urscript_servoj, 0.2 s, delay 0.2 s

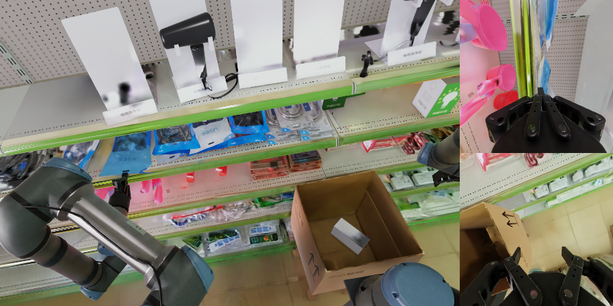R joints -130 -136 -107 -23 92 -22, 376 -788 -129, 8 -3 -100, -34 -94 0, 87. L joints -40 -159 -120 88 39 -83, 595 480 14, 99 -2 -11, 11 0 99, 0. Camera -84 46 914, 62 0 -79, -13 -99 -10
servoj([-2.2769, -2.3772, -1.8654, -0.3932, 1.6038, -0.3785]) # right
rq_move(1) # right
servoj([-0.6977, -2.7749, -2.0871, 1.5441, 0.6863, -1.4511]) # left
rq_move(254) # left

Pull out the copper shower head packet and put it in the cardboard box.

servoj([-0.5686, -2.7642, -2.1213, 1.5516, 0.5571, -1.4245]) # left
rq_move(211) # left
